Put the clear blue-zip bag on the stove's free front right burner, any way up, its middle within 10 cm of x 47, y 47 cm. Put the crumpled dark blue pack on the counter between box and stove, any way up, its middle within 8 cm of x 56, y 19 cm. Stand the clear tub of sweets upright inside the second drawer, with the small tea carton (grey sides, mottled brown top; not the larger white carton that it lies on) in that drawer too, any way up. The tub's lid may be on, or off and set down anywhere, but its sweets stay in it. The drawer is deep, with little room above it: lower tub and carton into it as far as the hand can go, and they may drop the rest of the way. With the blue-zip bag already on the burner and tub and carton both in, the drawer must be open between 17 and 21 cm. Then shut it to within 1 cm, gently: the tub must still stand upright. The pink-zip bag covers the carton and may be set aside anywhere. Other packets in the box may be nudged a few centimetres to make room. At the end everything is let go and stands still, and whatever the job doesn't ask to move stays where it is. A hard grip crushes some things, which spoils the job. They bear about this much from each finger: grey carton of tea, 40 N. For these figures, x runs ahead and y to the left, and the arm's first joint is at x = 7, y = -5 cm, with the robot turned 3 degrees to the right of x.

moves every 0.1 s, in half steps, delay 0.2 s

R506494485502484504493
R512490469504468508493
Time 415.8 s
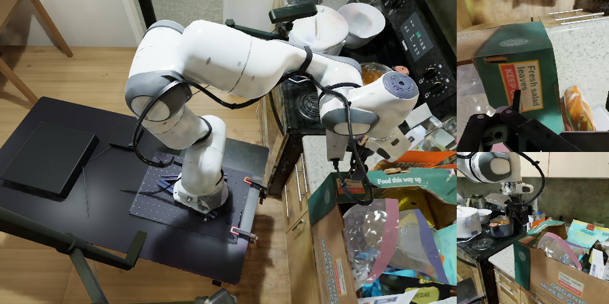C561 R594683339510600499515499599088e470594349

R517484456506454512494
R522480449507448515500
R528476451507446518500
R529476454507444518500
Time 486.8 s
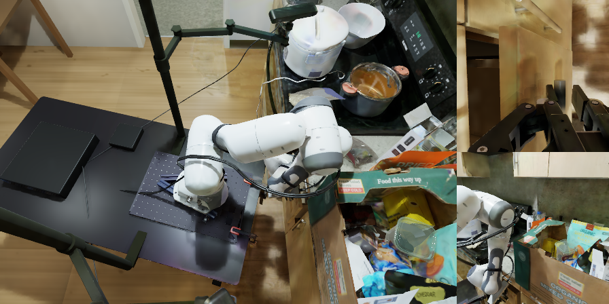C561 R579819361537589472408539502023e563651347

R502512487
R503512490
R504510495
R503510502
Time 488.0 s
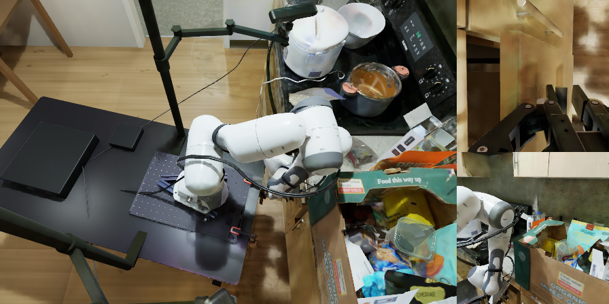C561 R580821359537588471408539500023e563652347

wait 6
R492490504502502501500
R484484508502504504500
R477484508504502505500
R470484508502502507500
R465484507504502508500
R461484506503502510500
R455484507505502511500
R451486506505502514500
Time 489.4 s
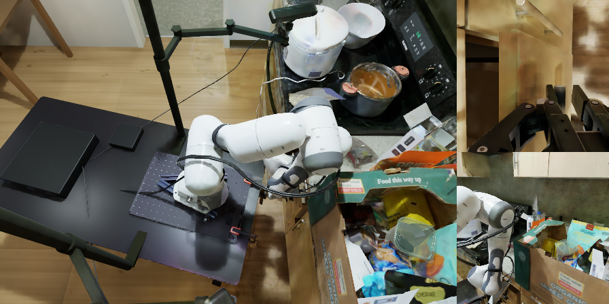C561 R579820359537588472408539500023e563652347

R451488506505502514500
R454488506505502511500
R456488505505502511500
R459488505505502511500
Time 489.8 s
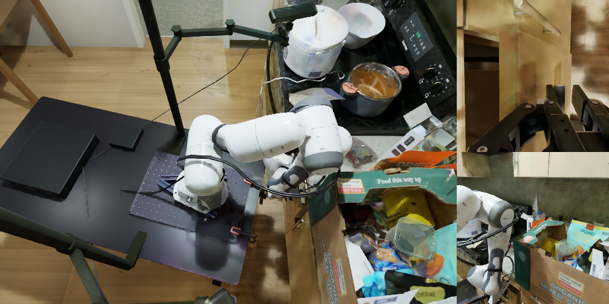C561 R578820360536589472408538500023e563651347

R459488505503502510500
R461488506503502510500
R465490504503502510500
R469492505502502507500
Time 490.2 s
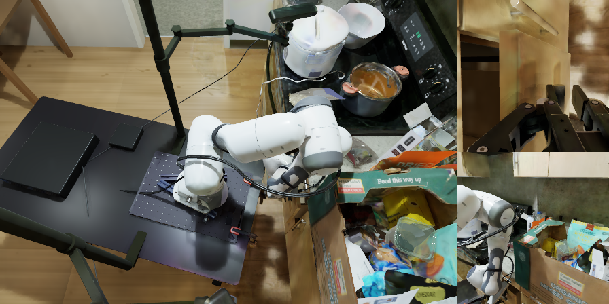C561 R577820360536589473407537501023e563651347

R475492504502502507500
R478494503501502506500
R478496503501502506500
R479496502
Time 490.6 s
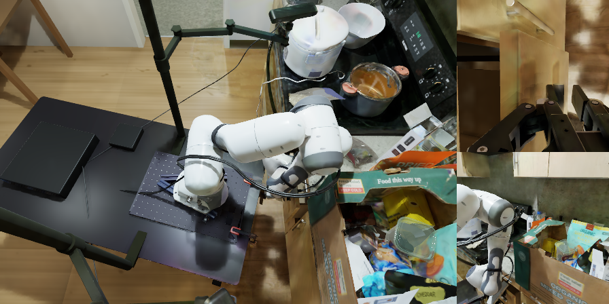C561 R576819360534590473407536501023e562650347

R480496503
R480498503
R482498501
R482498501
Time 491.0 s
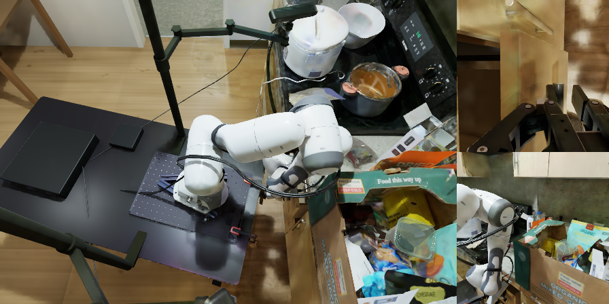C561 R575819360534590474406535501023e562650346

R482498501
R484500501
R484500501
R484500501
R484500501
R484500501
R479498502501502506500
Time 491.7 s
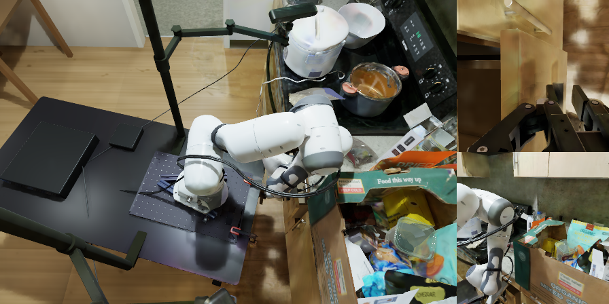C561 R575818360533590473406535501023e562649346

R472498502500502510500
R486474502499504509500
R503452502496504505500
R511436508496502512500
R521426513497500518500
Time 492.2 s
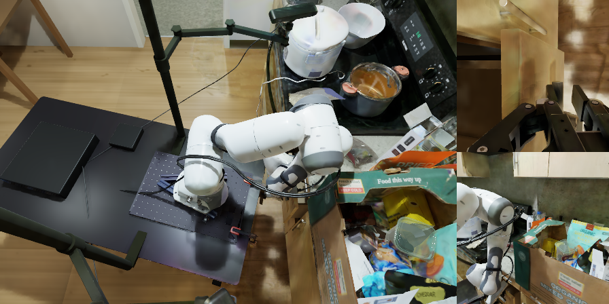C561 R573817360530592473405532502023e562648346

R548420523502496504500
R572416530505494489500
R563438522503494485500
R548460513499496487500
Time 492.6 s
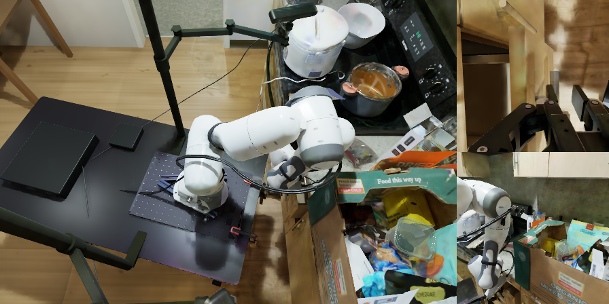C561 R572809363522594474403523504023e559640346

R534480505500498490500
R527492500499498492500
R528496498499498492500
R532496501499500492500
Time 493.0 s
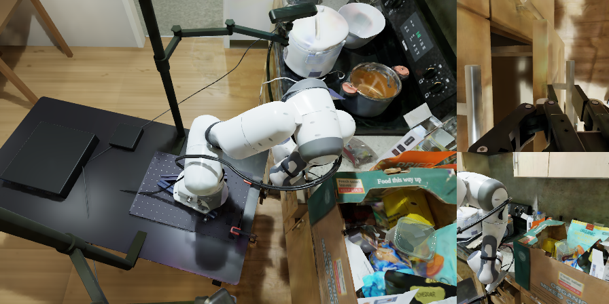C561 R576803366525594476404526503023e556634347

R532496501499500492500
R529496501498500493500
R520498500499500494500
R511502498
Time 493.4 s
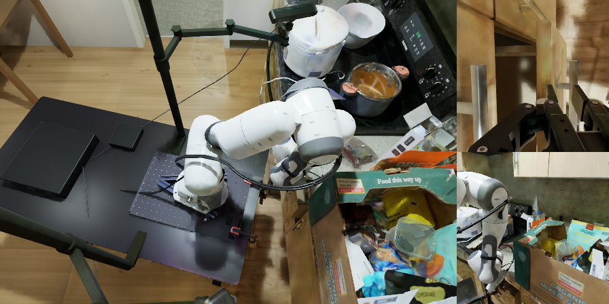C561 R577802366526593476404528502023e556634347

R504502498
R500504497
R498504496
R497504498
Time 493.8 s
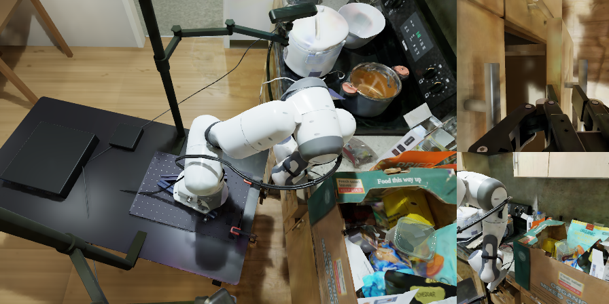C561 R580802366528593476405530502023e555634347

R497504498
hold
hold
hold
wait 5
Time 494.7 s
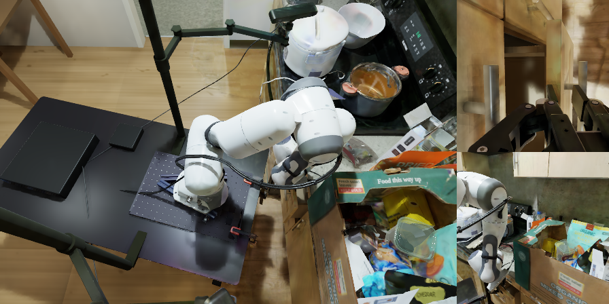C561 R579802366528593475405530502023e556634348

hold
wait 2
R508504506501498491518
R513508512503498480518
R519512519504498474516
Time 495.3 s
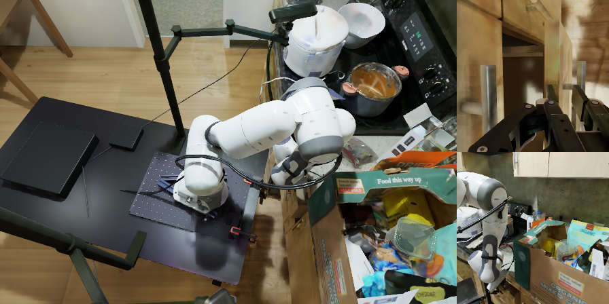C561 R579802366528593475405530502024e556635348

R515514523507498470506
R507510520505500479500
R501504513503500490500
R499508509
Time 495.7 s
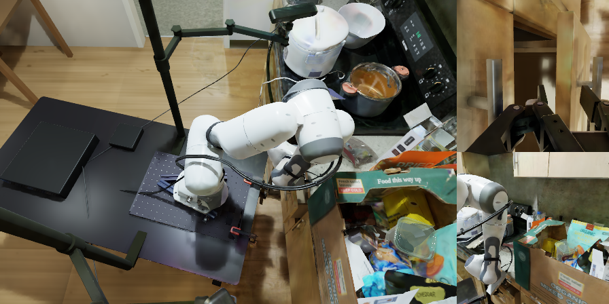C561 R583804367541589478409542501041e557637348

R501514508
R501518508
R501518508
R503520510
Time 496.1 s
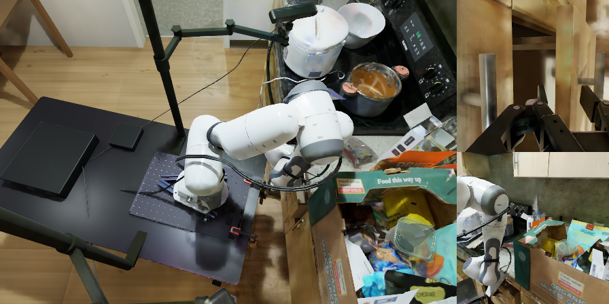C561 R583806368543588478410544502041e558639348

R503520510
R505520511
R505522511
R503520510
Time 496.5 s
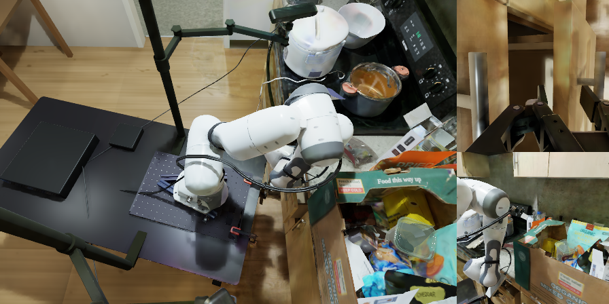C561 R583808368543588478410544502041e559641348

R501514508
R501508508
R502504507
R502502507
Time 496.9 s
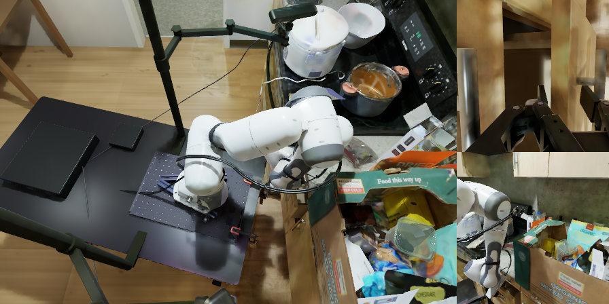C561 R583811369543588478410544502041e560643348

R501500506
R501500506
R499500504
hold
